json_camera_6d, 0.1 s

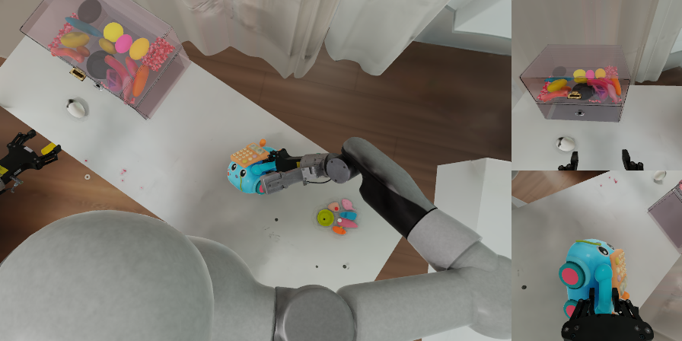R 39 -11 958, -64 0 76, -24 -95 -20, 27. L -531 -70 879, 41 -64 65, 86 50 -5, 69. Camera 1123, 0 -11 -99
{"right": {"position": [0.039, -0.011, 0.958], "rotation": [-0.725, 0.318, -0.611, -0.243, -0.948, -0.205], "gripper": 0.027}, "left": {"position": [-0.531, -0.070, 0.879], "rotation": [0.291, -0.581, -0.760, 0.863, 0.502, -0.053], "gripper": 0.069}}

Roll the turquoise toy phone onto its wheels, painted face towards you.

{"right": {"position": [0.042, -0.002, 0.965], "rotation": [-0.663, 0.443, -0.603, -0.296, -0.896, -0.332], "gripper": 0.000}, "left": {"position": [-0.531, -0.070, 0.879], "rotation": [0.291, -0.581, -0.760, 0.863, 0.502, -0.053], "gripper": 0.069}}
